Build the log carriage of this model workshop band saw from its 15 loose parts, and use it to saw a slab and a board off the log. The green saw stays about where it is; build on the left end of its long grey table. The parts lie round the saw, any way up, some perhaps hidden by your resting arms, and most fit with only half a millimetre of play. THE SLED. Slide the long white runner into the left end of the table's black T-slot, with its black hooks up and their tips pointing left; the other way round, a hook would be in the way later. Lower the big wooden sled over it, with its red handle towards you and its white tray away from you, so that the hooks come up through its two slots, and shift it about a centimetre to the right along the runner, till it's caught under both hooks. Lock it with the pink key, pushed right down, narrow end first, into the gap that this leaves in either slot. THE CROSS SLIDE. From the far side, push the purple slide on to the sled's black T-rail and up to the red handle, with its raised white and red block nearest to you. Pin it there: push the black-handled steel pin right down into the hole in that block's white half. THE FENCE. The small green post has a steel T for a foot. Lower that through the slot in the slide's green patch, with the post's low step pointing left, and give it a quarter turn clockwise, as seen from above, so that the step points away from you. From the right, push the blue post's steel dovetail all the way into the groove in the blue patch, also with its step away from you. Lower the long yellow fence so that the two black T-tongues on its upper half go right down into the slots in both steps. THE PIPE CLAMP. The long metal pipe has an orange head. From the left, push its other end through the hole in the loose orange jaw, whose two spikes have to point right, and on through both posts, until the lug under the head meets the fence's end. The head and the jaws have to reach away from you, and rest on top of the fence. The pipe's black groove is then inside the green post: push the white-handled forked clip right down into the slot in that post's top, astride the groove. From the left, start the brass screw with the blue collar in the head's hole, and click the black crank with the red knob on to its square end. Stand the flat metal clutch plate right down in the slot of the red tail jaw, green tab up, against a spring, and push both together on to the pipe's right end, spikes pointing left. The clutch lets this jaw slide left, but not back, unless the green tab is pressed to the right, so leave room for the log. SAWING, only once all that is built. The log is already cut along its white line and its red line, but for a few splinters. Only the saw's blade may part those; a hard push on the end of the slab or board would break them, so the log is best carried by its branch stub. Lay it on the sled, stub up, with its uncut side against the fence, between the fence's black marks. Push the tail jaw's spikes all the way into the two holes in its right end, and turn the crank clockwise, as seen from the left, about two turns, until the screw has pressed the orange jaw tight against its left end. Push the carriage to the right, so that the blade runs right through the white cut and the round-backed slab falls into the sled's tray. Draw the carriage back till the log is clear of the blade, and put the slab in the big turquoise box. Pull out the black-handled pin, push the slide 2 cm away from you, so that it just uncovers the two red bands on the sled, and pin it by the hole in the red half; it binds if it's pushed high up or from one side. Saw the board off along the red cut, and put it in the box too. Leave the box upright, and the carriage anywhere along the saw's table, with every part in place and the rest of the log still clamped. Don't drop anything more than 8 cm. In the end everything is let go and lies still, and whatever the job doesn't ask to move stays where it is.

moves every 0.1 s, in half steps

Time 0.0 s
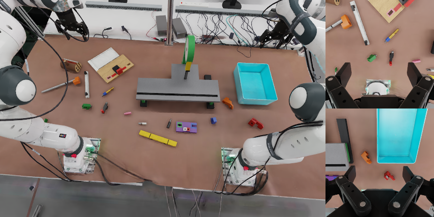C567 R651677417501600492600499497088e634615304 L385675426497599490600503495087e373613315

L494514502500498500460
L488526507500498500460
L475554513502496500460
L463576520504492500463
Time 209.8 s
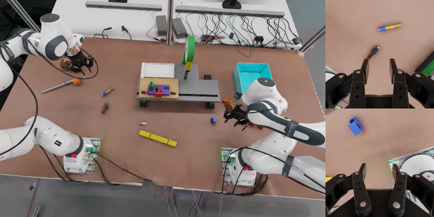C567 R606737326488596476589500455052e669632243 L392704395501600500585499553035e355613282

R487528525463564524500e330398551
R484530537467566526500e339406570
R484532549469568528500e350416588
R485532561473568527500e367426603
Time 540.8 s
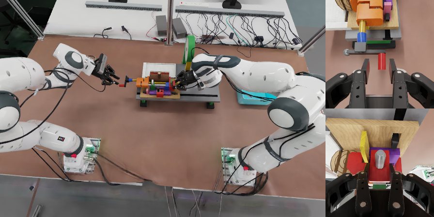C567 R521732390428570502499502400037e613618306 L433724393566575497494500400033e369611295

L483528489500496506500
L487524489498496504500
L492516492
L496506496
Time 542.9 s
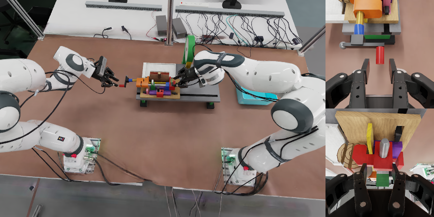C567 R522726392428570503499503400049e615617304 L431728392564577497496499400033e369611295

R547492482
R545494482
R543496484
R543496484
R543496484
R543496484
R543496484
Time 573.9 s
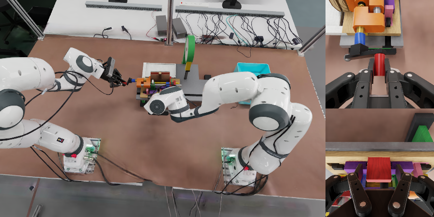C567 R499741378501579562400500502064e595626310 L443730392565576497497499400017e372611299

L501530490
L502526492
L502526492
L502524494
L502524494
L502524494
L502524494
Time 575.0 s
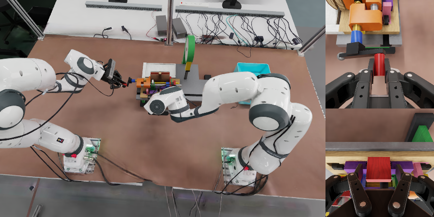C567 R499741378501579562400500502064e595626310 L443732390564577497496500400017e373611300

L500512502
L500512502
L500512502
L500512502
L500512502
L500512502
L500510504
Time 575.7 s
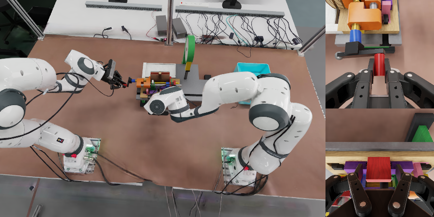C567 R499741378501579562400500502064e595626310 L443733390564577497496499400017e373611300

L500506504
L500504506
L500500506
L500500506
L500500506
L500500506
L500500506
L500500506
L500500506
L500500506
L500506504
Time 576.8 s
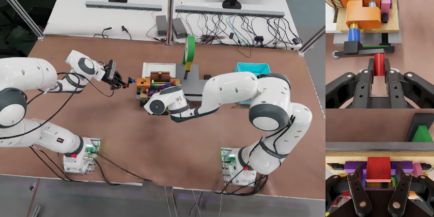C567 R499741378501579562400500502064e595626310 L443734390564577496495499400017e373611301

L502512504
L502524504
L502534506
L502536510
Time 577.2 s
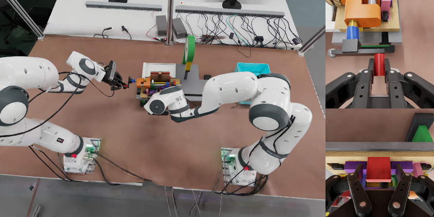C567 R499741378501579562400500502064e595626310 L443736390564576496495499400017e374611303

L503538514
L503530512
L503522512
L500514510
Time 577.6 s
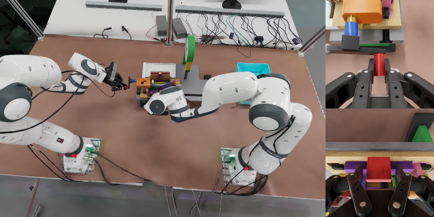C567 R499741378501579562400500502064e595626310 L443739390565576495495498400017e375611306

L500512510
L500510510
L500510510
L500510510
L500510510
L500510510
L500510510
L500510510
L500510510
L500510510
L500510510
L500510510
L500510510
L500510510
L501516514
L501520516
L503524520
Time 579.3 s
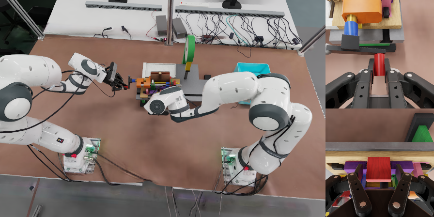C567 R499741378501579562400500502064e595626310 L443739390565576495495498400017e375612306

L503526520
L503522520
L501520518
L501516518
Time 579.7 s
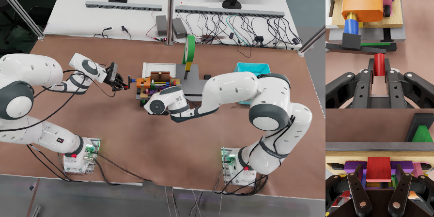C567 R499741378501579562400500502064e595626310 L443740391564576495494498400017e376612308

L501516518
L501514516
L501514516
L501514516
L501514516
L501514516
L501514516
L501514516
L501514516
L501514516
L501514516
L501514516
L501514516
L501514516
L501508514
L501504512
L501498512
L500494510
L500494510
L500494510
L500494510
L500494510
L500494508
L500494508
L500494508502496502517
L500494508502496502517
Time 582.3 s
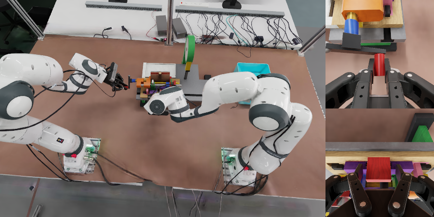C567 R499741378501579562400500502064e595626310 L443740391564576495494498400021e376612308

L500494508502496502517
L499494510502496502510
L497490514
L495486514
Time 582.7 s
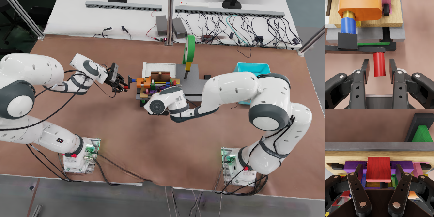C567 R499741378501579562400500502064e595626310 L444742390564577495494498400034e376612308

L497484514
L497484514
L497484512
L497484514
L497484514
L497484514
L497484512
L491478512
L489472513
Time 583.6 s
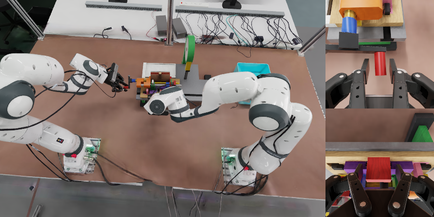C567 R499741378501579562400500502064e595626310 L443742391563577495494499400034e376612308

L479460511
L469450512
L463442512
L462434508
L468436502
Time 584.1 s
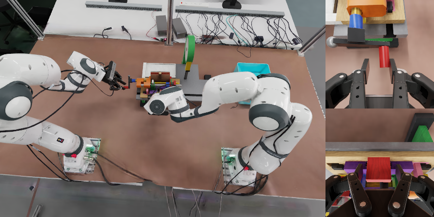C567 R499741378501579562400500502064e595626310 L440738393563578496494500400034e375612306

L472442497
L478454495
L482462493
L484470491
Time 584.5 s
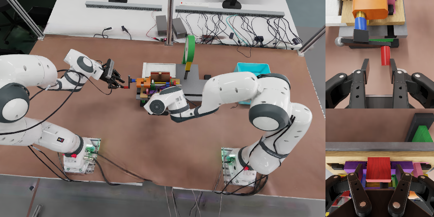C567 R499741378501579562400500502064e595626310 L439735393563577497494500400034e374611304

L485472489
L486472491
L486472491
L486472491
L486472491
L486472491
L486474491
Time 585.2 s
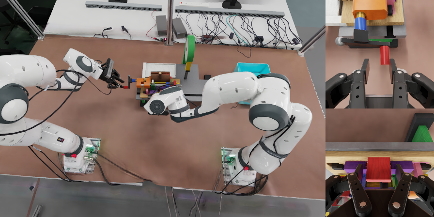C567 R499741378501579562400500502064e595626310 L438734393563577496495499400034e373611303

L490478493
L494488492
L498496494
hold
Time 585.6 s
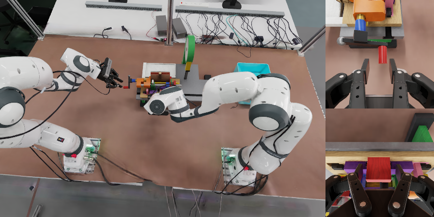C567 R499741378501579562400500502064e595626310 L437732392564577497496499400034e372611300

hold
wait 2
L494492500
L486484501
L492474496
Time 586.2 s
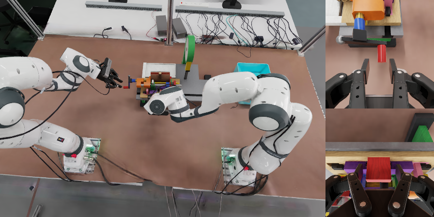C567 R499741378501579562400500502064e595626310 L436731392563577496496499400034e371611299

L500468492504500500500
L519466483512500499467
L537468472516500499467
L562472461524500501467
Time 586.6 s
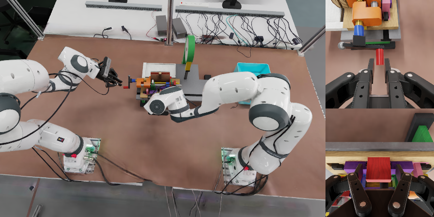C567 R499741378501579562400500502064e595626310 L438727390563577499494503400010e370611294

L582474456530498501483
L588480456532496500500
L584486458532498500500
L568494467528498499500
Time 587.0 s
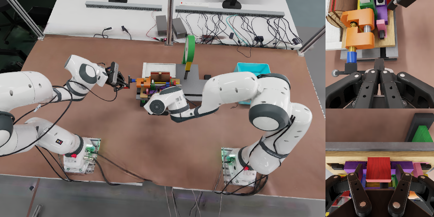C567 R499741378501579562400500502064e595626310 L451724384563577510496516401001e369612286

L559502477526500499500
L546514492518500499500
L538522500512502501500
L528528507508502502500
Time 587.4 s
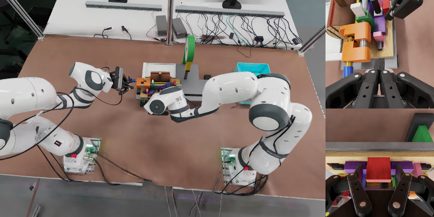C567 R499741378501579562400500502064e595626310 L457724381563575517496524403001e369612285

L525532513
L521530515
L519526515
L521520515
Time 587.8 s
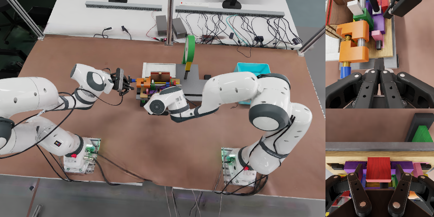C567 R499741378501579562400500502064e595626310 L457726380563576517496525403001e369612286

L521516515
L521514517
L521514515
L521514515
L521514515
L521514515
L521514515
L519516513
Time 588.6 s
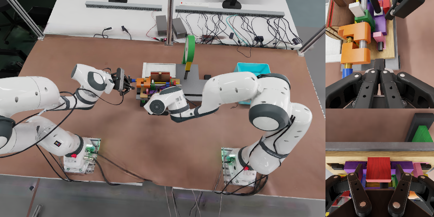C567 R499741378501579562400500502064e595626310 L459726381563575518496526404001e370611287

L514516509
L506514508
L502508504
L500504502
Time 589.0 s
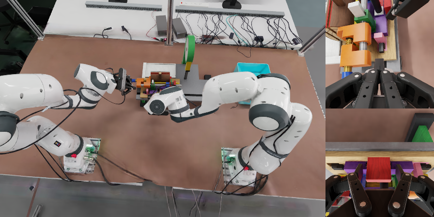C567 R499741378501579562400500502064e595626310 L460727382563576518496526404001e372611290

hold
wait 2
L498504502e502500502
L498506504e504500508
L498508506e504500510
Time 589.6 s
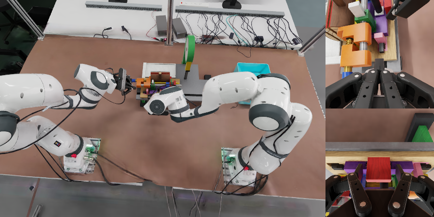C567 R499741378501579562400500502064e595626310 L460727382563576518496526404001e372611291

L498508506e504500510
L498506504
L498504504
L498502504
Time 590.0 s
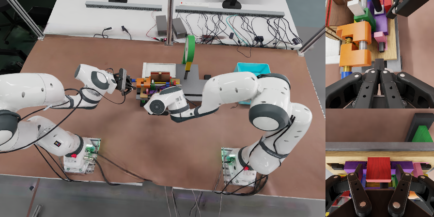C567 R499741378501579562400500502064e595626310 L460728383563576518495526404001e373611291

L498500504
hold
hold
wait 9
L508508500
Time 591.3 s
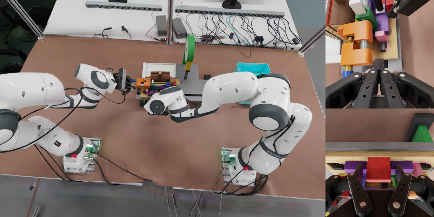C567 R499741378501579562400500502064e595626310 L460728383563576518496526404001e373611292

L514516501
L520522503
L524528505
L524530507
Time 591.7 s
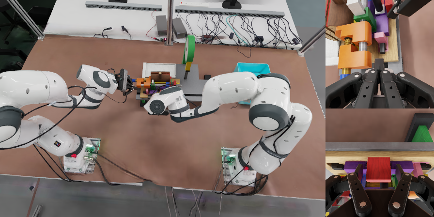C567 R499741378501579562400500502064e595626310 L462731384564575517496526404001e375611295

L524528507
L520522505
L514512503
L508504500
